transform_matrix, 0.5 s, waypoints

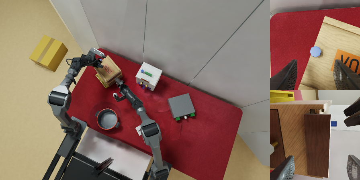R 395 178 131, 43 88 -21, 9 19 98, 63. L 465 364 176, 53 -5 -85, -10 -99 -1, 44. Camera 99 -110 1290, 24 13 -96, 42 -91 -1
right matrix: -0.900 0.087 0.428 0.395 0.437 0.188 0.880 0.178 -0.004 0.978 -0.207 0.131; gripper: 0.063
left matrix: 0.844 -0.100 0.527 0.465 -0.089 -0.995 -0.046 0.364 0.529 -0.008 -0.849 0.176; gripper: 0.044

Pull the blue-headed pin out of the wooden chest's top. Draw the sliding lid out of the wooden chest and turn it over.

right matrix: -0.908 0.081 0.411 0.423 0.419 0.180 0.890 0.219 -0.002 0.980 -0.198 0.120; gripper: 0.061
left matrix: 0.843 -0.105 0.528 0.489 -0.094 -0.994 -0.048 0.362 0.530 -0.009 -0.848 0.140
